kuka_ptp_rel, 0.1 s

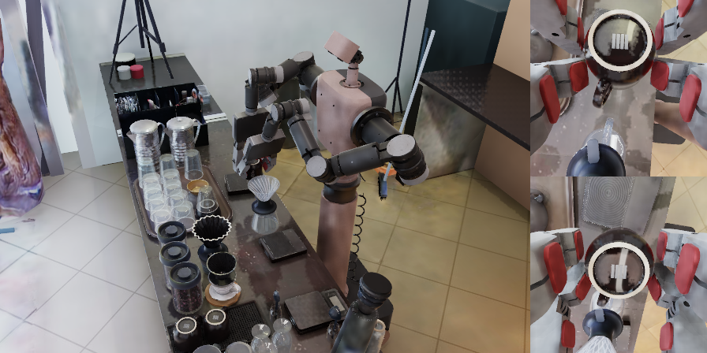R joints -17 113 -153 71 61 -119 -13, 354 -148 151, 1 -8 -100, -100 -9 0, 103. L joints -149 -119 152 -76 -47 91 -3, 350 -106 151, 4 -48 -88, -100 -8 0, 68. Camera 883 1471 1266, -29 -77 -56, -94 35 0

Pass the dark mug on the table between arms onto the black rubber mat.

R: PTP_REL {A1 -0.07, A2 0.21, A3 0.32, A4 -0.09, A5 -0.33, A6 -0.39, A7 -0.14}
R: GRIP(105.9)
L: GRIP(16.1)
